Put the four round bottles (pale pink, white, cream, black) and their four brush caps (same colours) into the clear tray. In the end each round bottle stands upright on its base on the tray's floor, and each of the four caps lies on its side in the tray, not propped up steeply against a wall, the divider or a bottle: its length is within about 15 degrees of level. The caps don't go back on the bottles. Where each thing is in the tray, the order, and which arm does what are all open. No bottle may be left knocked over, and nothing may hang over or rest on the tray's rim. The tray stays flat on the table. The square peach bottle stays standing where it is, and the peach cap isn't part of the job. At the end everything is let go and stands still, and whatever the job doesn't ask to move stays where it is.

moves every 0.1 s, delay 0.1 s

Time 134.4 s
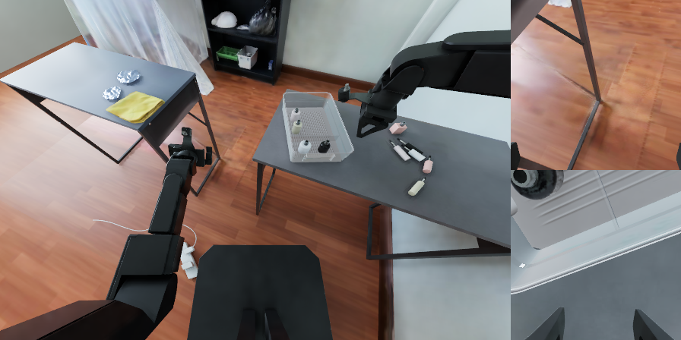C560 R581589331501600498544501590042e625507278 L443628348494552585599513500099e434606230

R532493501501519500486
R532493500501519500486
R533494501501520500492
R535495500501520501500
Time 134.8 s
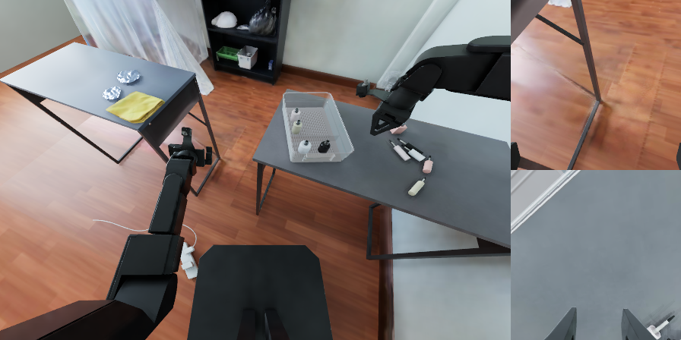C560 R590589331501600499563500577027e629508273 L443628348494552585599513500099e434606230

R537496500501520500500
R537497499501520500500
R537500498501519500500
R538502497500519501500
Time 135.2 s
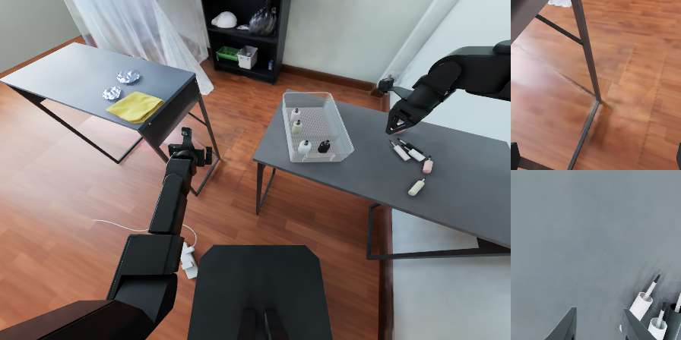C560 R602589332501600499582499558027e633508268 L443628348494552585599513500099e434606230

R536507495500517501500
R532511494500514500500
R524510492499510501500
R518510492499507501500
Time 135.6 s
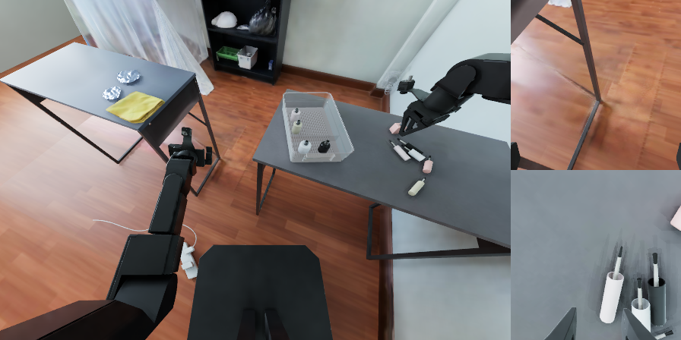C560 R615592331501600500593499538027e635509264 L443628348494552585599513500099e434606230

R515510493500505501500
R513510492499504500500
R512508492499504500500
R510506494500503501500
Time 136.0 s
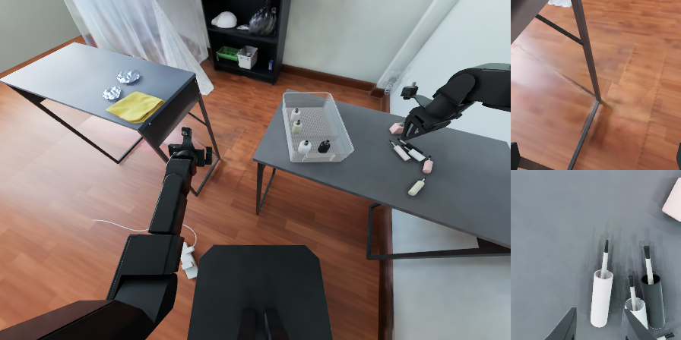C560 R619595330501600499594499533027e636510263 L443628348494552585599513500099e434606230

R508506493
R508507493
R506507493
R506506493
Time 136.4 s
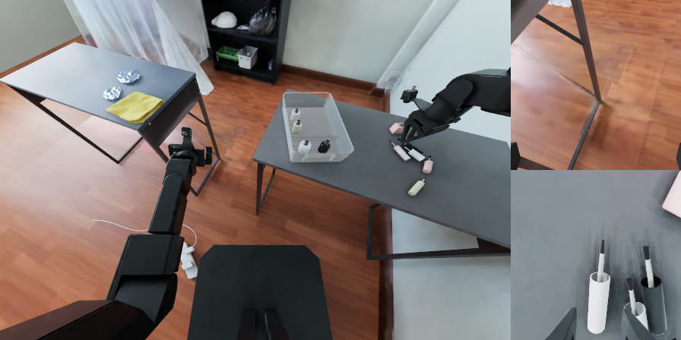C560 R620598329501600500595499532027e636511263 L443628348494552585599513500099e434606230

R506503494
R505501495
R505500496
R505500496
R505500496
R505500496
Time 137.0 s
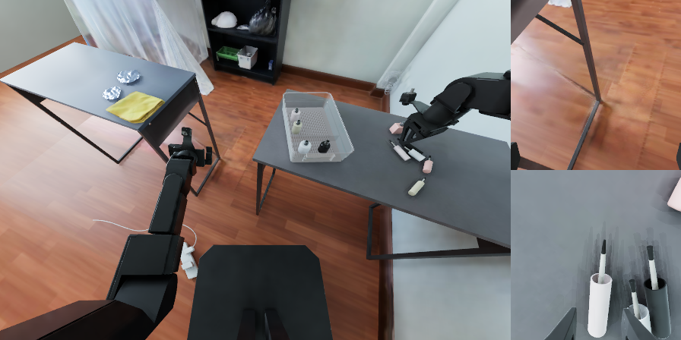C560 R620599329501600500595500532027e636511263 L443628348494552585599513500099e434606230

R505500496
R502500498
hold
hold
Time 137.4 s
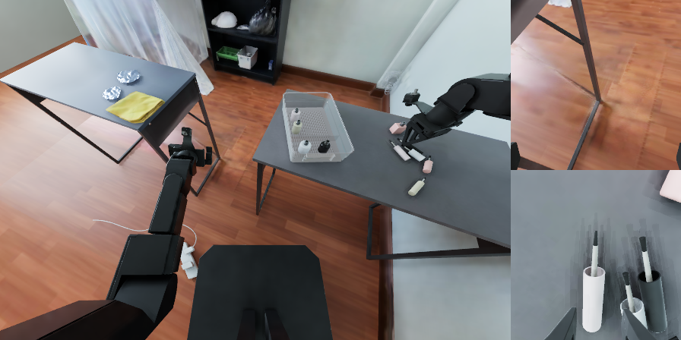C560 R621599328501600499595500531027e637511262 L443628348494552585599513500099e434606230

hold
R498508496500501500500
R498516493
R498522489
R498522489
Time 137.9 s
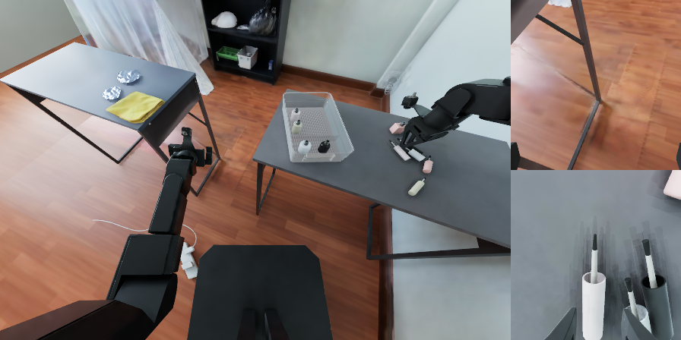C560 R621601327500600501596499529027e636512262 L443628348494552585599513500099e434606230

R499516493
R498512495
R498506498
R498503499
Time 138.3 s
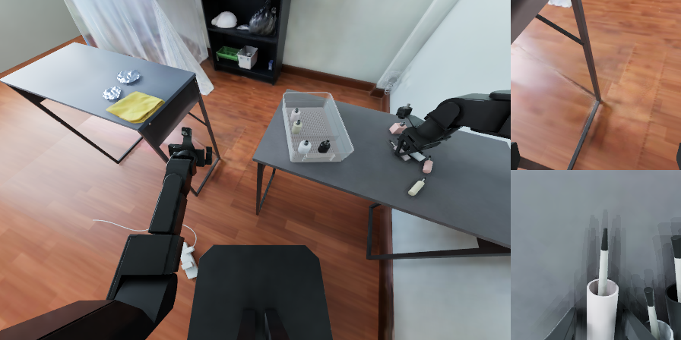C560 R621608324500600500596500529027e636515262 L443628348494552585599513500099e434606230

R498502499500499500482
R498502499500499500482
R498502499500499500491
R498502499500499500494
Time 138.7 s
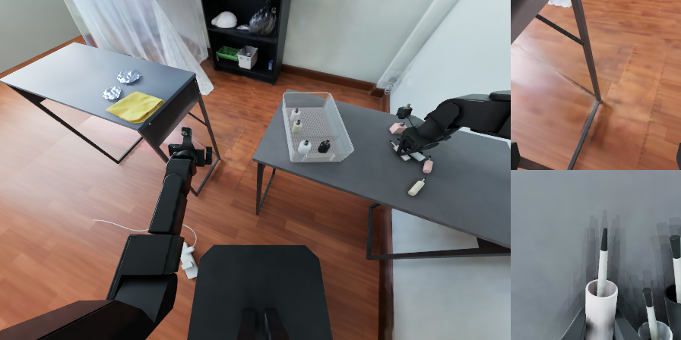C560 R621608324500600500596500528015e636515262 L443628348494552585599513500099e434606230

R498502499500499500494
R498502499500499500495
R498488504500499500504
R498473510
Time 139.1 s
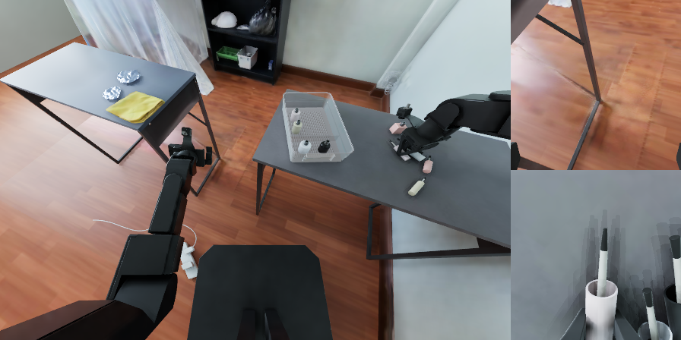C560 R621608324500600499596500529015e636514262 L443628348494552585599513500099e434606230

R487459519502495500500
R478448529505492501500
R474460526505491502500
R476475521504491502500e495497508
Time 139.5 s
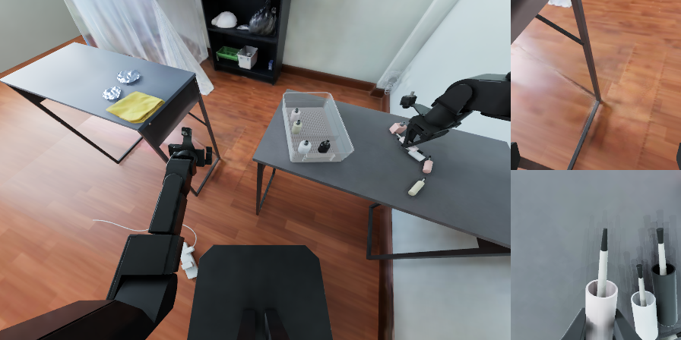C560 R619597327501600497594500534015e636511262 L443628348494552585599513500099e434606230

R480485514502493501500
R485488513503495501500
R486493508502495500500
R486491509502495500500
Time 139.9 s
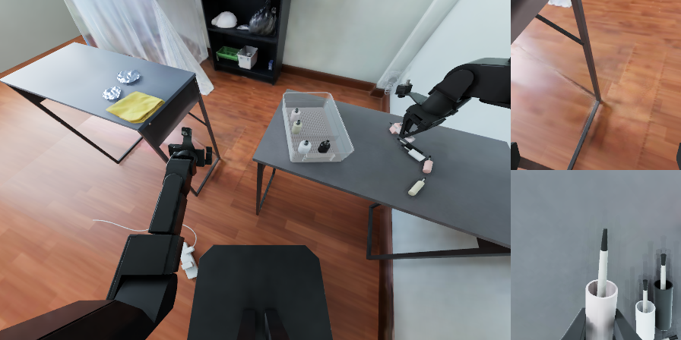C560 R614593330501600498591500541015e635510264 L443628348494552585599513500099e434606230

R485490509502495501500
R486489511502495501500
R487489511502496501500
R490489511503498501500
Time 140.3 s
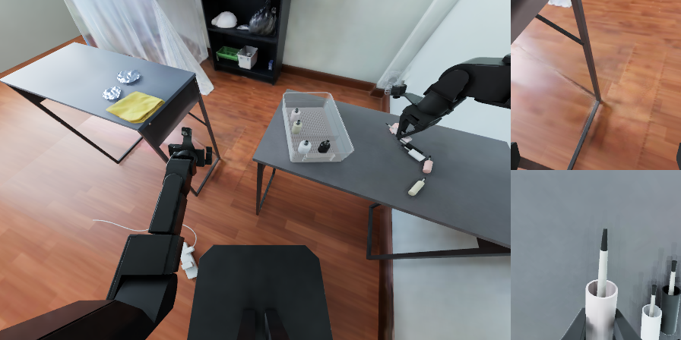C560 R612593330501600497589501545015e635510265 L443628348494552585599513500099e434606230

R493489511503498501500
R494490510503499501500e497493504
R494490510503500500500
R495489509
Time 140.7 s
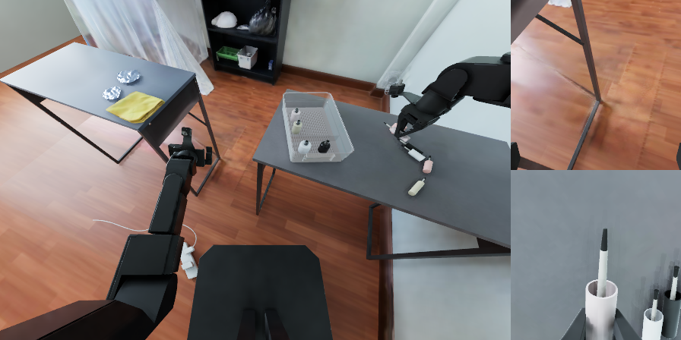C560 R610592331500600498589501546015e634510266 L443628348494552585599513500099e434606230

R495494506
R498497503
R499498502
R499498502
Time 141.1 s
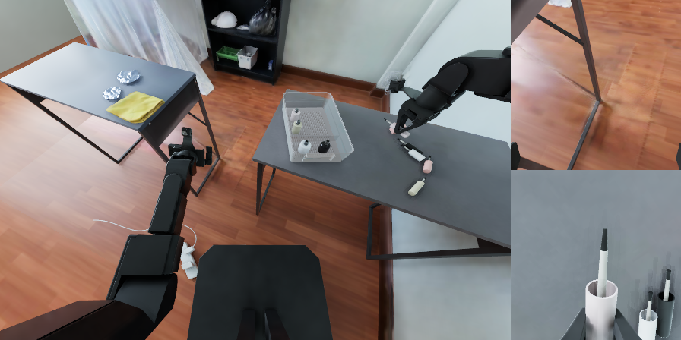C560 R610590333501600499588500547015e634508266 L443628348494552585599513500099e434606230

hold
hold
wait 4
R489500502500495500500
R478500505500490500500
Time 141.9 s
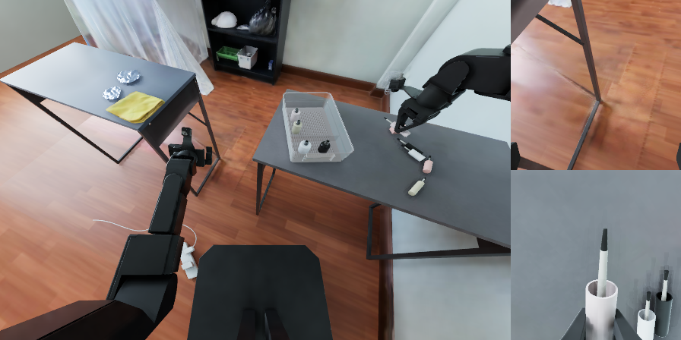C560 R609590333501600499588500548015e633508267 L443628348494552585599513500099e434606230

R469500507500484500500
R467500508501482500500
R471500507501483500500
R474500507500482500500
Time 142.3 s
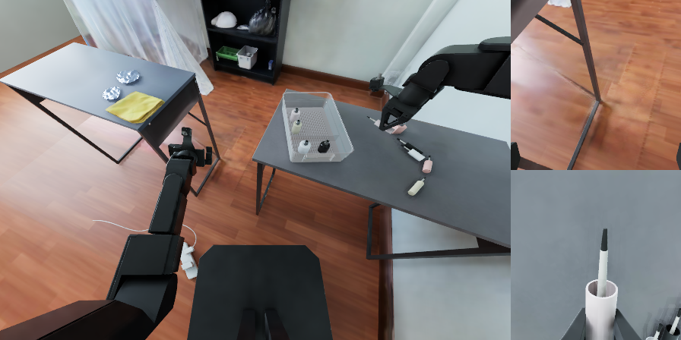C560 R599590335500600499577500563015e630508272 L443628348494552585599513500099e434606230

R476500507500482500500
R478500509501484499500
R481500510501484499500
R481500510501484499500
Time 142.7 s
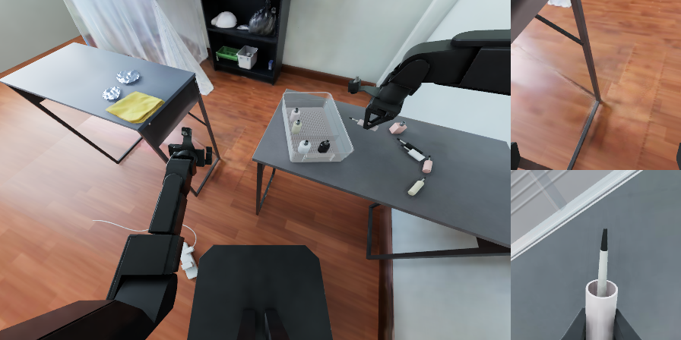C560 R585590337499600499554502584015e624508279 L443628348494552585599513500099e434606230

R481501511501485499500
R480500510501484500500
R479500510501484499500
R478500511501484499500
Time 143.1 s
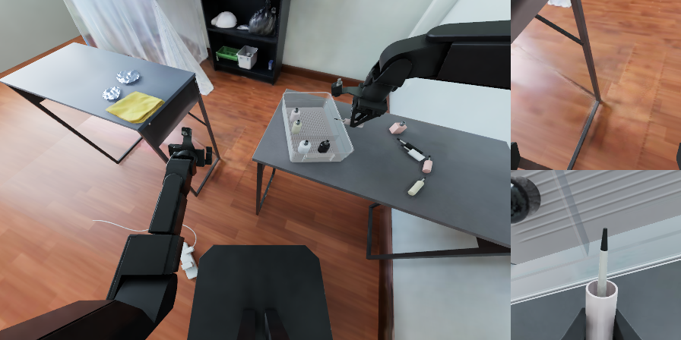C560 R575590340499600499530501595015e617508286 L443628348494552585599513500099e434606230

R474499512501484500500
R473499513501485500500
R475505512501487500500
R475511512501490500500
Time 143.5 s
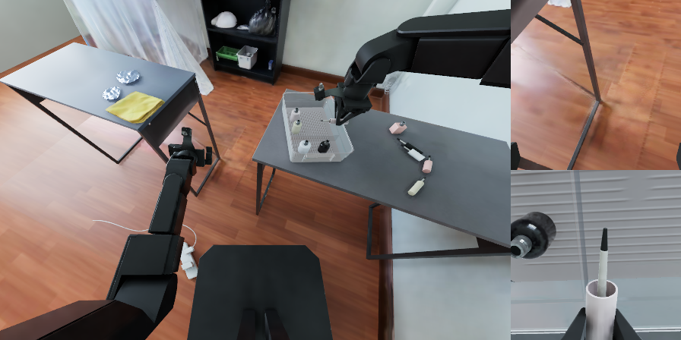C560 R565591342500600499504501600015e609508293 L443628348494552585599513500099e434606230

R487522508501496501500
R497531502e497527504
R505531496497502500500
R505525498498503500500
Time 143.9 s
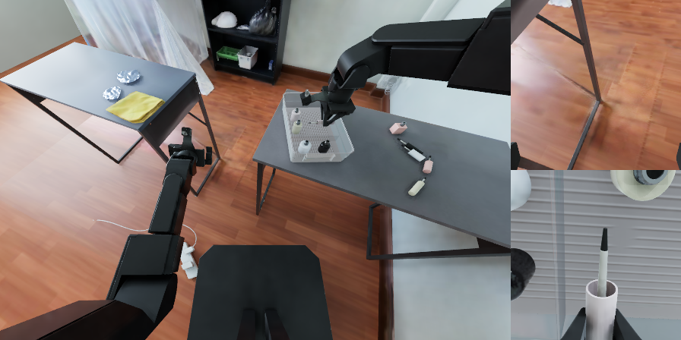C560 R558597345500600500496500600015e603512297 L443628348494552585599513500099e434606230

R504517503
R501516501
R500516499
R501515499
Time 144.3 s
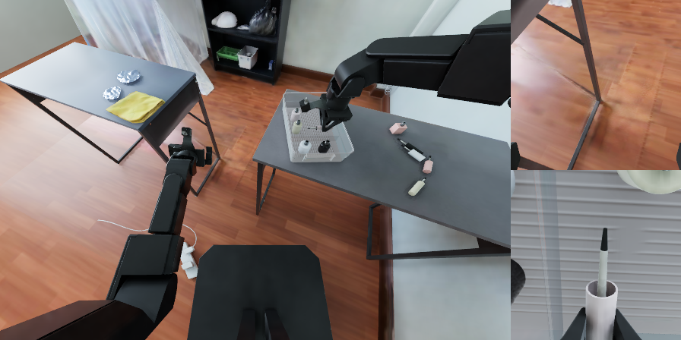C560 R560602345501600500497500600015e603516298 L443628348494552585599513500099e434606230

R501513500
R501513500
R500514499
R501514499
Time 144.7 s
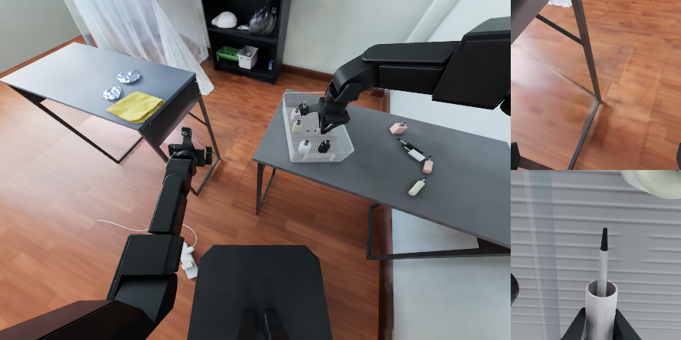C560 R560605345501600500497500600015e602518298 L443628348494552585599513500099e434606230

R501510499
R501507499
R501506499
R501506499
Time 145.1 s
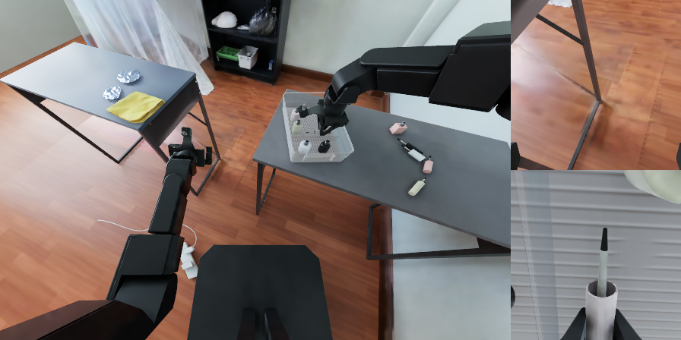C560 R560606345501600500497500600015e602519298 L443628348494552585599513500099e434606230

R501506499
R501506499
R502506499
R502503500
hold
